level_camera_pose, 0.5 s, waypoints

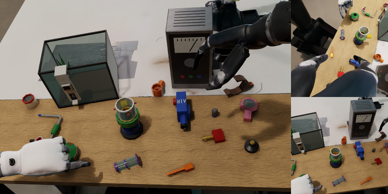R 50 452 416, -66 72 -24, -31 2 95, 54, tips -18 67 182, -20 141 190, -26 87 129, -44 91 126, -64 96 121. L -274 650 341, 31 92 24, 95 -31 -2, 65, tips 9 84 159, 8 172 162, 19 114 109, 37 109 105, 54 114 103. Camera 710, -11 76 64, 99 14 0
R513613354434572476469502595054t500500500i500500500m500500500r500500500l500500500 L431663335531592524595469498065t500500500i500500500m500500500r500500500l500500500

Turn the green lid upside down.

R513613354434572476469502595056i500499500 L426663340526596504592474529078t500498500i500503499
